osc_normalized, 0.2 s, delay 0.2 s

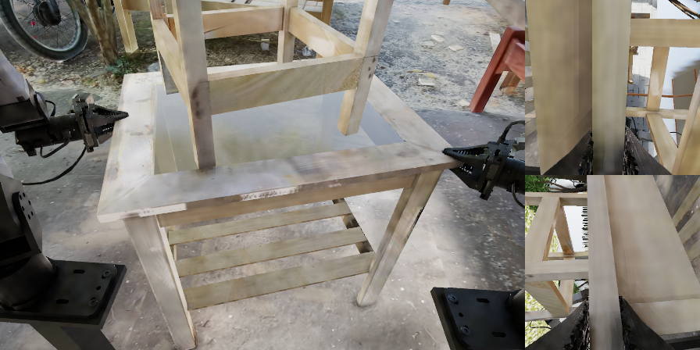R 333 -333 -7, 58 80 -13, -9 -9 -99, 22. L 408 355 -10, 52 -85 -8, 4 -8 100, 20. Camera -185 12 388, 74 4 -67, 7 -100 2

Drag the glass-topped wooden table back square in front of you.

[-0.004, 0.004, -0.002, 0.001, -0.004, 0.011, 0.72, 0.000, 0.000, 0.000, 0.000, 0.000, 0.000, 0.83]
